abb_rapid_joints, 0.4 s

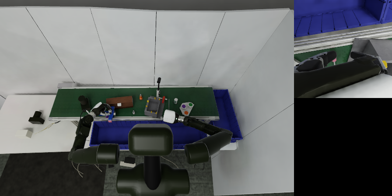R joints -27 -51 64 -9 -82 -6 -12, 358 -126 68, 43 10 -90, 9 98 15, 28, tips -5 123 171, -8 170 177, -15 118 112, -34 121 109, -54 124 107. L joints -6 48 -9 8 -2 5 -28, 398 319 112, -8 -81 -58, 99 -1 -11, 22, tips 5 131 166, 8 174 170, 20 125 109, 38 127 108, 58 129 106. Camera -161 9 1270, 51 2 -86, -1 -100 -2
T_ROB_R: MoveAbsJ [-27.2,-50.7,64.2,-9.2,-82.3,-5.7,-11.8], vmax, fine, tool0;
T_ROB_R: g_MoveTo 27.9;
T_ROB_R: Set_thumb [-5.3,123.3,171.1];
T_ROB_R: Set_index [-7.6,170.0,176.6];
T_ROB_R: Set_middle [-14.9,118.4,111.5];
T_ROB_R: Set_ring [-34.2,120.8,109.1];
T_ROB_R: Set_little [-54.0,123.7,107.4];
T_ROB_L: MoveAbsJ [-6.0,47.8,-8.9,7.6,-1.8,4.7,-27.6], vmax, fine, tool0;
T_ROB_L: g_MoveTo 22.3;
T_ROB_L: Set_thumb [5.5,130.9,166.1];
T_ROB_L: Set_index [7.7,173.9,170.3];
T_ROB_L: Set_middle [19.5,124.9,108.6];
T_ROB_L: Set_ring [38.2,126.6,108.4];
T_ROB_L: Set_little [57.7,129.1,105.7];

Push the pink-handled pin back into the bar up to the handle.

T_ROB_R: g_MoveTo 34.0;
T_ROB_R: Set_index [-7.6,169.8,176.5];
T_ROB_R: Set_little [-53.9,123.7,107.3];
T_ROB_L: MoveAbsJ [-6.1,46.7,-9.5,9.9,-0.9,2.9,-26.9], vmax, fine, tool0;
T_ROB_L: g_MoveTo 0.0;
T_ROB_L: Set_thumb [5.5,130.4,166.3];
T_ROB_L: Set_index [7.6,173.5,170.2];
